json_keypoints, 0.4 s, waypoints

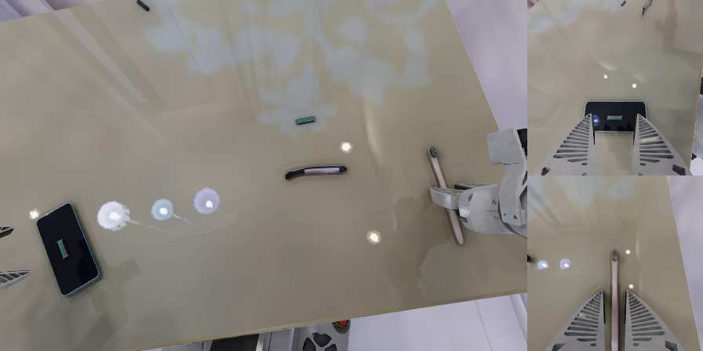R 575 -335 17, 32 11 -94, 33 -94 0, 35. L 331 349 109, 36 -31 -88, -73 -69 -6, 71. Camera 393 -101 580, 27 15 -95, 19 -98 -10
{"right": {"points": [537.0, -348.8, 130.5, 565.9, -309.5, 17.5, 583.9, -361.4, 17.4]}, "left": {"points": [287.7, 386.5, 214.1, 298.4, 317.7, 106.3, 364.2, 380.1, 111.3]}}

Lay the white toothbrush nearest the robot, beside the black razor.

{"right": {"points": [534.3, -349.5, 134.2, 563.9, -309.7, 21.5, 582.0, -362.0, 21.4]}, "left": {"points": [287.7, 386.5, 213.8, 297.3, 317.4, 105.9, 364.3, 380.2, 110.8]}}
